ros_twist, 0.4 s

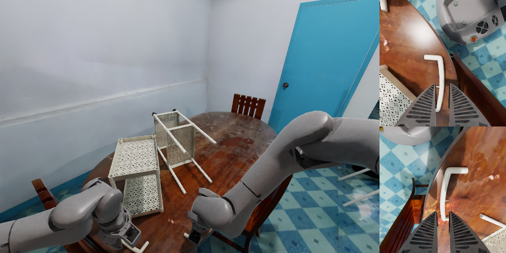R 478 -58 62, 50 -11 -86, 45 88 15, 27. L 379 270 63, 20 9 -98, -87 47 -14, 29. Base. Camera 45 24 729, 89 -1 -45, 0 -100 1

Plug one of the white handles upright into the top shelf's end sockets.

right_twist: {linear: {x: -0.005, y: -0.001, z: -0.009}, angular: {x: -0.03, y: 0.00, z: 0.02}}
right_gripper: {position: 0.028}
left_twist: {linear: {x: 0.004, y: 0.001, z: 0.001}, angular: {x: 0.01, y: -0.01, z: 0.00}}
left_gripper: {position: 0.030}
cmd_vel: {linear: {x: 0.000, y: 0.000}, angular: {z: 0.000}}
